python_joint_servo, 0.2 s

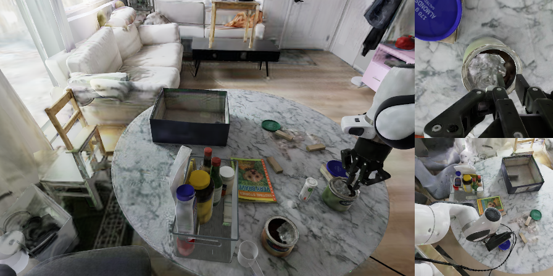R joints -3 4 -18 -143 3 142 -97, 413 -167 103, -9 3 -100, -95 30 10, 20. Camera 369 454 597, 59 -51 -63, -63 -78 5
arm.servo_j([-0.059, 0.067, -0.318, -2.490, 0.051, 2.479, -1.691])
arm.gripper.move(0.020)

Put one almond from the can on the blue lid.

arm.servo_j([-0.062, 0.114, -0.309, -2.495, 0.089, 2.528, -1.716])
